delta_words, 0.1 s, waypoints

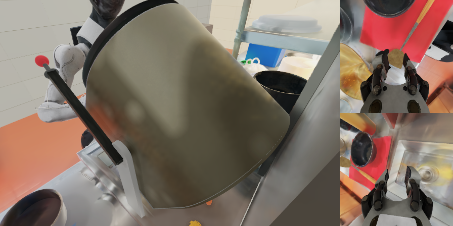R -97 603 696, 73 68 -1, -36 37 -86, 45. L 141 585 1104, -8 88 -47, -97 5 25, 35. Camera 846, 0 60 80, 100 0 0

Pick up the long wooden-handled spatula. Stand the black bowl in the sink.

R right 29 up 1 away 29 ccw 2 open 1 L left 17 down 7 near 13 tipaway 2 cw 9 open 1
